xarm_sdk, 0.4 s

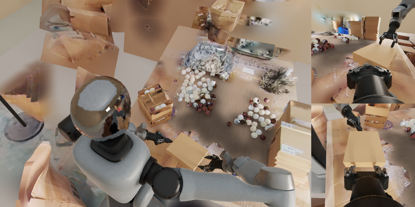R 359 -271 59, 9 65 -75, 99 -15 -1, 71. L 384 -55 58, 44 -83 -35, -87 -49 7, 0. Camera -228 -316 1273, 53 33 -78, 53 -85 0
right.set_servo_cartesian([359.0, -270.8, 58.7, -179.4, -41.0, 81.1])
right.set_gripper_position(593)
left.set_servo_cartesian([383.6, -54.9, 57.6, 169.3, -69.2, -50.7])
left.set_gripper_position(0)

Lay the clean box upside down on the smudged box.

right.set_servo_cartesian([367.4, -229.5, 155.2, -179.9, -42.0, 81.7])
right.set_gripper_position(585)
left.set_servo_cartesian([388.2, -24.6, 155.5, 168.2, -70.0, -50.4])
